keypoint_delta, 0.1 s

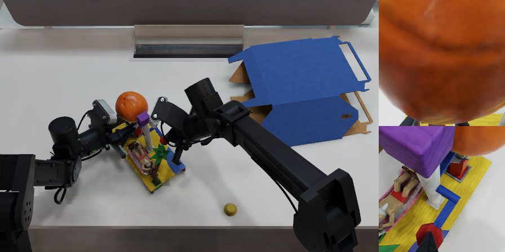R -58 752 441, -63 75 20, 30 0 95, 0. L -157 774 506, 77 16 62, 63 -1 -78, 31. Camera 867, -1 85 53, 100 1 0

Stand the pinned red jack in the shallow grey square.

R501502500500501496503501504 L484496488502500497496499504
